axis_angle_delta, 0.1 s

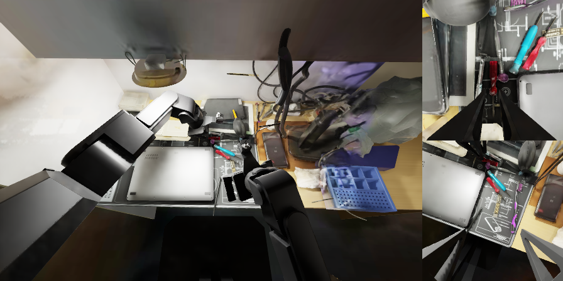R 360 -71 130, 40 15 -90, 33 -94 -1, 99. L 570 45 30, -2 -37 -93, -100 6 0, 24. Base. Camera 219 26 594, 50 0 -87, 0 -100 1

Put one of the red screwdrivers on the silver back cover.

right position: 0.0 0.0 0.0; rotation: -0.26 0.88 -0.41 0.1; gripper: 9.9
left position: 0.0 0.1 -0.5; gripper: 2.4
base: 0.0 0.0 0.0
